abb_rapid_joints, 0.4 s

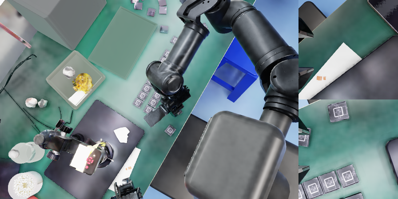R joints 120 -137 -82 -120 -105 69 -49, 213 -141 50, 0 0 -100, 92 -40 0, 52. L joints -67 73 -121 -147 146 -40 63, 203 224 93, 0 0 -100, 73 -68 0, 52. Camera 225 26 1009, 9 -16 -98, -88 -47 0
T_ROB_R: MoveAbsJ [119.8,-136.9,-81.7,-119.9,-105.1,69.1,-49.0], vmax, fine, tool0;
T_ROB_R: g_MoveTo 51.8;
T_ROB_L: MoveAbsJ [-66.8,72.6,-120.9,-146.6,145.7,-40.1,63.4], vmax, fine, tool0;
T_ROB_L: g_MoveTo 51.8;

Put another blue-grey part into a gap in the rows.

T_ROB_R: MoveAbsJ [122.6,-134.1,-79.2,-121.7,-107.3,62.4,-54.6], vmax, fine, tool0;
T_ROB_R: g_MoveTo 52.5;
T_ROB_L: g_MoveTo 52.3;
